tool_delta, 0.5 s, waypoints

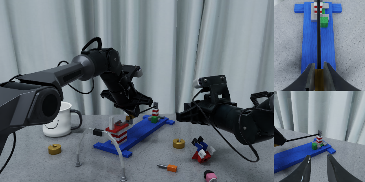R 143 240 724, -38 12 92, 92 -3 39, 20. L -8 287 812, 33 78 53, 85 0 -53, 12. Camera 369, 0 27 96, 100 0 0

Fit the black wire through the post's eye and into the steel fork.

R501501500500500500499 L500499503500505500488
